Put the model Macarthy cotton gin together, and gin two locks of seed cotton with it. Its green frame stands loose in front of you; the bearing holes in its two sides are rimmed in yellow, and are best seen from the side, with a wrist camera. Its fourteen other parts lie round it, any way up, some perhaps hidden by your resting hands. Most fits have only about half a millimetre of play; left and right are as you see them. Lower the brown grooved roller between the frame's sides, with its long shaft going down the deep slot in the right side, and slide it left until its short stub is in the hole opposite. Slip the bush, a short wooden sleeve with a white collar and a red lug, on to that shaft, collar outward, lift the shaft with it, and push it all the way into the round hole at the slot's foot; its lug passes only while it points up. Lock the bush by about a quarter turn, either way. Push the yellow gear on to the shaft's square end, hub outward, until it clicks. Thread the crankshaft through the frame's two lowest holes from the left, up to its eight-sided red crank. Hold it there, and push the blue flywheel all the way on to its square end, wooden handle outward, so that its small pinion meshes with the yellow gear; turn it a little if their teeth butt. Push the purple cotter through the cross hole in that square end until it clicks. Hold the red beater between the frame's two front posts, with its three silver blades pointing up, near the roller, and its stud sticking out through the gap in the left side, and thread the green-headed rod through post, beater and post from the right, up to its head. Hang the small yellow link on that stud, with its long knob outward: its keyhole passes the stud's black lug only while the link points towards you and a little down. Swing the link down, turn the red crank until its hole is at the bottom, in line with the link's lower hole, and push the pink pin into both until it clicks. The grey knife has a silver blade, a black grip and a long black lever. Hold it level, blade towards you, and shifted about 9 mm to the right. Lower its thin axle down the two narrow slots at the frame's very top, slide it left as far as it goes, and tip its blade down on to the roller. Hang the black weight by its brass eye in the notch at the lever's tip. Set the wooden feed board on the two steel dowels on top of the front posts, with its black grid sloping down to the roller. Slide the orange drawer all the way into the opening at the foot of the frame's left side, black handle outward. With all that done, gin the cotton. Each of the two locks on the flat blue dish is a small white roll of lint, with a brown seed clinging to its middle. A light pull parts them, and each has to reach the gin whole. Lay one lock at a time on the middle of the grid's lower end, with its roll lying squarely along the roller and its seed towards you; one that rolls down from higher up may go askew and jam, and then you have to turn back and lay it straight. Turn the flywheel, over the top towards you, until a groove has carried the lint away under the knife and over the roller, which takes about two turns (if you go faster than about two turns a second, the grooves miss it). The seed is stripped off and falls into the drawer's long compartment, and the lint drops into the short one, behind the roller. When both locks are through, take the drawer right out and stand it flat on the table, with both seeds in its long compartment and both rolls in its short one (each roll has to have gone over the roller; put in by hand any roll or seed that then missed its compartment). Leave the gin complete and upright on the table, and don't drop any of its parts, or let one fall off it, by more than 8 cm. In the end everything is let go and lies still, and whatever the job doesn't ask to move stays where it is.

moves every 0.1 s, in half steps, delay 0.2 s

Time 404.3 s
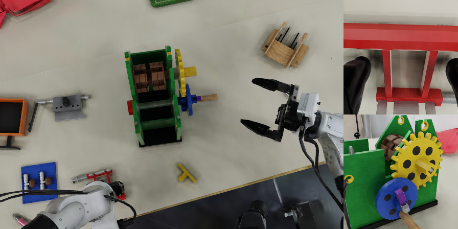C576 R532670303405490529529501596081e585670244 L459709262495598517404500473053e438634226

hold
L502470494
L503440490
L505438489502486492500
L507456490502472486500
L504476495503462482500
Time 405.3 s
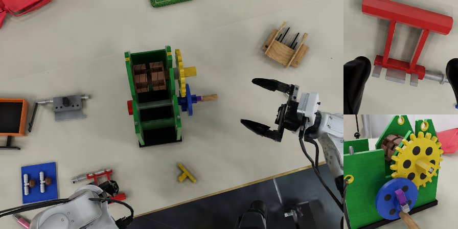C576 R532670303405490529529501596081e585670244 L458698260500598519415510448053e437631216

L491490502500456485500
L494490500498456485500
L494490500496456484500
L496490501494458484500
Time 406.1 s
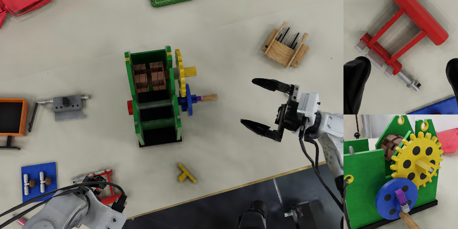C576 R532670303405490529529501596081e585670244 L456695259508598517451519415053e437631211

L492490506492456483500
L490490507490456483500
L490490507488458482500
L490490507488458482500
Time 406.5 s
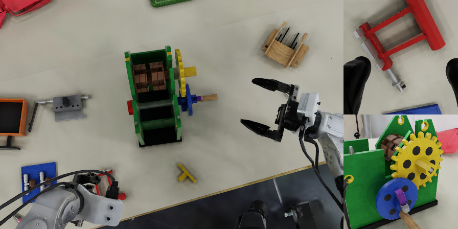C576 R532670303405490529529501596081e585670244 L455694259515598515480517404053e437631211

L491490508488460482500
L492488506487460480500
L492488506485460479500
L494486507485462479500
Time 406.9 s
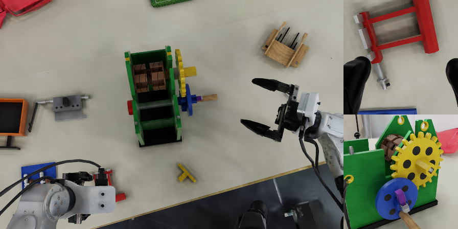C576 R532670303405490529529501596081e585670244 L454693259522597510505510401053e437631212

L494486507485462479500
L496490507492474485500
L498492508498486493500
L498496506
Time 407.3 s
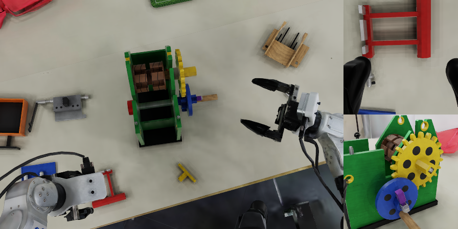C576 R532670303405490529529501596081e585670244 L453692259531595508524500403053e437631212

L498496506
L498496506
L498496506
L499496504
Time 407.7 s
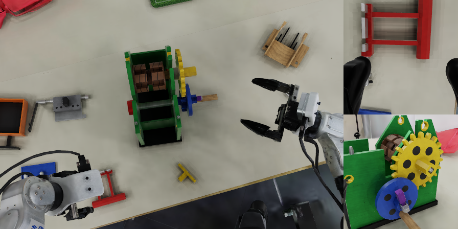C576 R532670303405490529529501596081e585670244 L453692259532594508528499404053e437631213

hold
hold
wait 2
L511520491503500511479
L522538481505500520479
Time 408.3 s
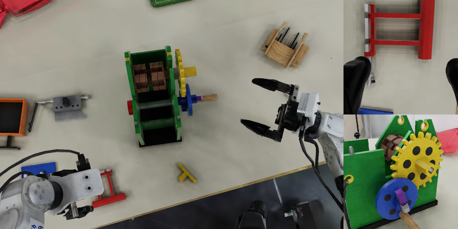C576 R532670303405490529529501596081e585670244 L453691260532594509528499404053e437631213

L529554473504502528488
L522556473502500528500
L515542477500500521500
L508538486499500512500
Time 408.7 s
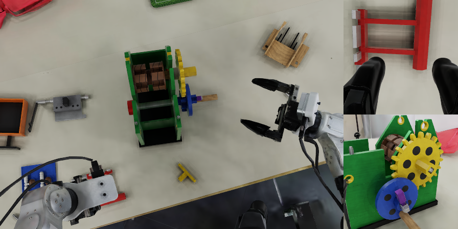C576 R532670303405490529529501596081e585670244 L457698257521597513529506404033e437631213

L505536491
L505536491
L504530493
L502524494
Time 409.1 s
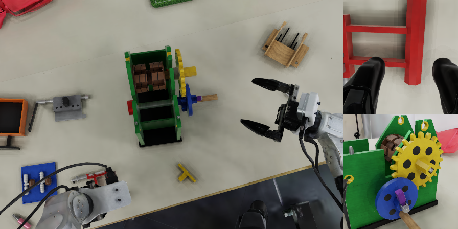C576 R532670303405490529529501596081e585670244 L459703256515598513527508404033e437632217

L504522495
L502522494
L502516494
L502516494
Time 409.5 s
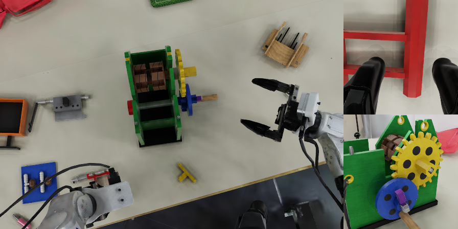C576 R532670303405490529529501596081e585670244 L460707256515598513528508404033e437633219

L502518494
L502516492
L500510494
L500506492
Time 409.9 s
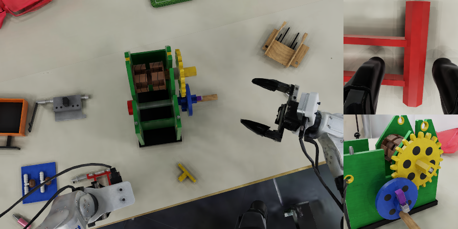C576 R532670303405490529529501596081e585670244 L460709257515598513528508404033e437634221

L500506492
L500506492
L501506490
L500504494
L501502496
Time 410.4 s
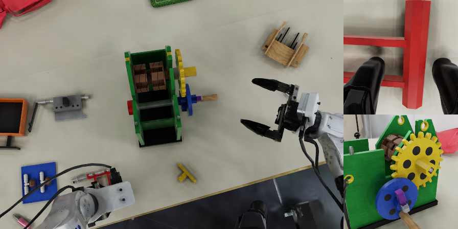C576 R532670303405490529529501596081e585670244 L460709256515598512528508404033e437634221

hold
hold
hold
L500500500499500502467
L500500500499500502467
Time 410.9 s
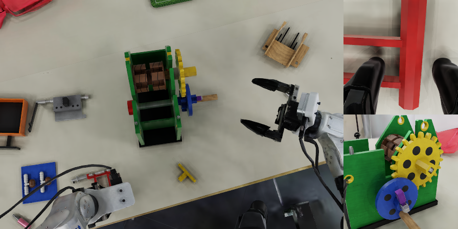C576 R532670303405490529529501596081e585670244 L460710256515598512528507404033e437634221

L500500500499500502481
L500500500500500500485
L500500500500500500485
L500500500500500500485
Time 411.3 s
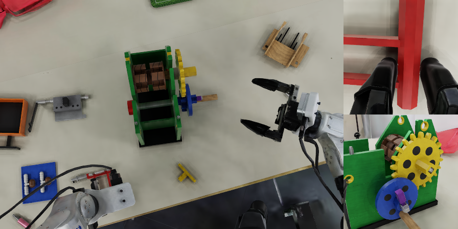C576 R532670303405490529529501596081e585670244 L460710256515598512528508404015e437634221

L500490500
L500480500
L499456502
L501440502
L503454503
L502480499
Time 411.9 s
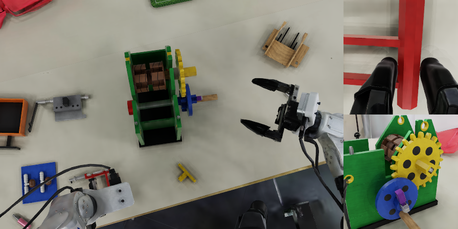C576 R532670303405490529529501596081e585670244 L459703256514598512528508404015e437633219

L502496501
L501496504
L501496504
L501498504
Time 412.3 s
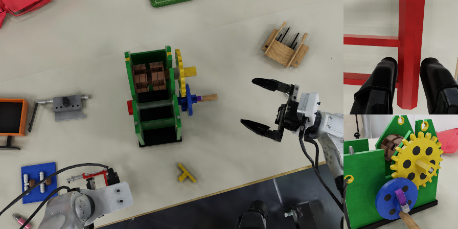C576 R532670303405490529529501596081e585670244 L460701255514598511528507404015e437631217

L501498504
hold
L511472512503504503490
L524446517503508505490
L541416518504512507490
L546402513502512507490
L552396513501510502490
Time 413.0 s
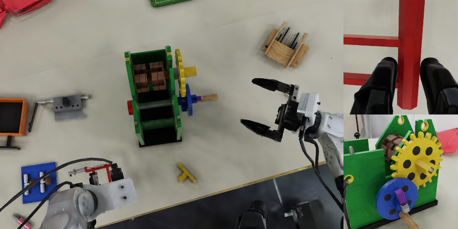C576 R532670303405490529529501596081e585670244 L463692259513598515524511404015e438628218

L556396516499508498490
L557406539496506491490
L556414566496504486490
L540440580497500489490
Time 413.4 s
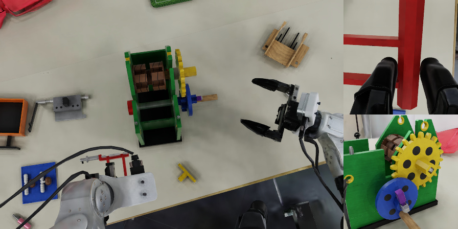C576 R532670303405490529529501596081e585670244 L472676262513598515516513402015e442622223

L523456588500498494490
L510468590e535502560
L498480566504494501490e520508539
L506492558505496504490
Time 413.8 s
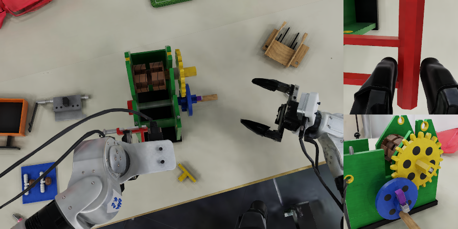C576 R532670303405490529529501596081e585670244 L481666276518598510513508401015e449618234

L515496558507496504490
L520504562505496504490
L512500551506494502490
L507504540504496501490
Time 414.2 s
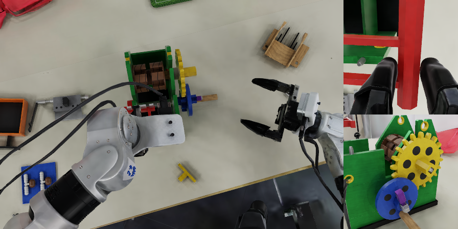C576 R532670303405490529529501596081e585670244 L484667284517598510513507401015e454619242

L506506529
L508510523
L505506520
L505506520
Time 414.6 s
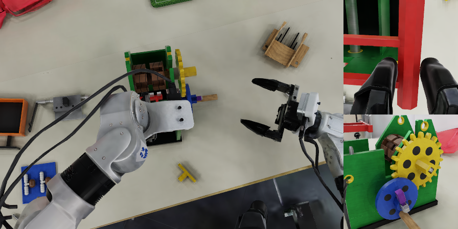C576 R532670303405490529529501596081e585670244 L487668289517598509513507401015e458621246

L499502516
L496502513
L495504511
L495506509
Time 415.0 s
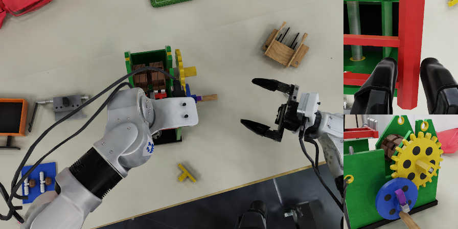C576 R532670303405490529529501596081e585670244 L488670290517598509514507401015e460622248

L496508507
L496504505
L496500505
L496496505
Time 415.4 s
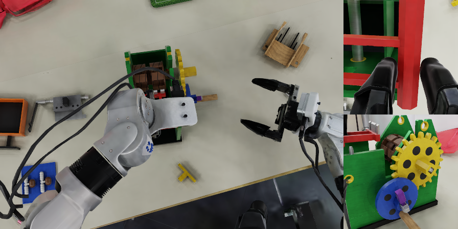C576 R532670303405490529529501596081e585670244 L488672290516598510514508401015e460622248

L496496505
L496496505
L496496505
L496496505
L496496505
L496498505
L497498503
hold
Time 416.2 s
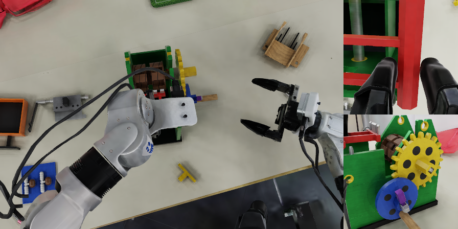C576 R532670303405490529529501596081e585670244 L488672291516598511515509401015e459623248

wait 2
L502500501501500498490
L502502501
hold
L502506501501500498490
L502506499
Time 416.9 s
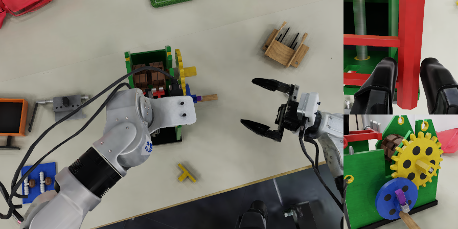C576 R532670303405490529529501596081e585670244 L488671291516598512515510402015e459623248

L502506499501502496490
L503508497
L503510497
L505510497
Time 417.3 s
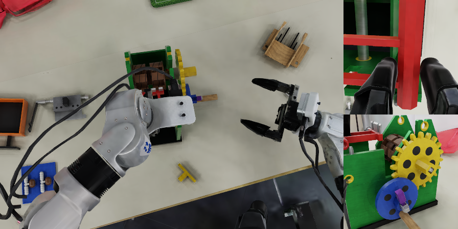C576 R532670303405490529529501596081e585670244 L487672292517598513515511402015e459623248

L503512497
L503512497
L503512497
L503516497
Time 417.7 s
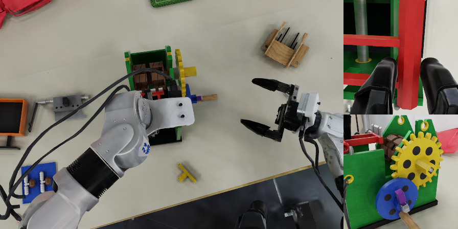C576 R532670303405490529529501596081e585670244 L487673292517597514514512402015e458624248

L502518494
L502512494
L502508494
L501506496
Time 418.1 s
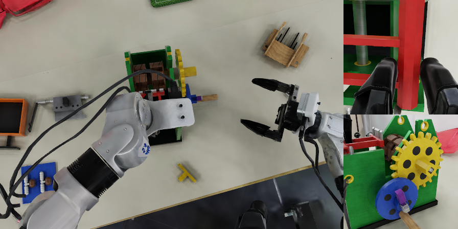C576 R532670303405490529529501596081e585670244 L487675292518597514514512402015e458625248

L501506496
L501504496
L501504496
L501504496
L501502498
hold
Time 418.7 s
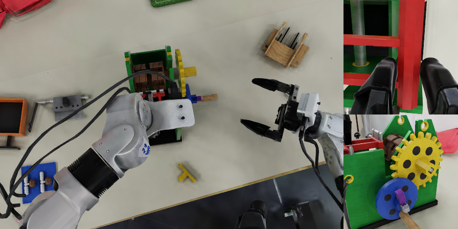C576 R532670303405490529529501596081e585670244 L488676292518597514514511402015e458625248

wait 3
L500512500
L500522500
L500528500
L500524500
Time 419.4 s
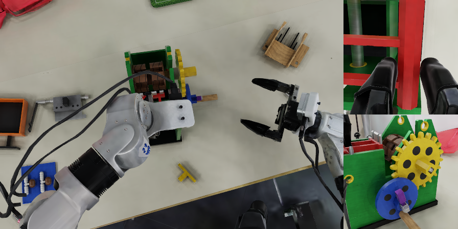C576 R532670303405490529529501596081e585670244 L488678291518598513514510402015e458626249

L500520500
L500516500
L500512500
L500512500
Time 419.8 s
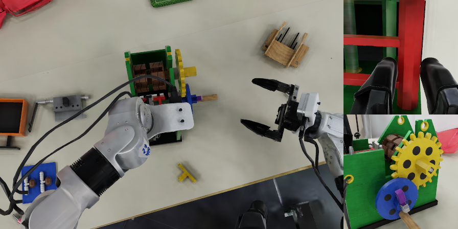C576 R532670303405490529529501596081e585670244 L488681291518598513514510402015e457628249

L500512500
L501512498
L500512500
L500508500
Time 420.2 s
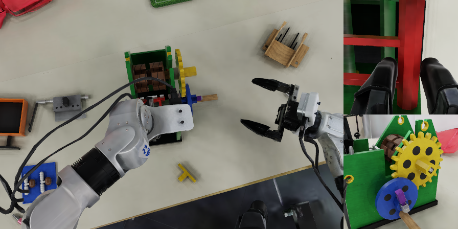C576 R532670303405490529529501596081e585670244 L488683291518598513514510402015e457629249

hold
hold
hold
R525516501494508492469
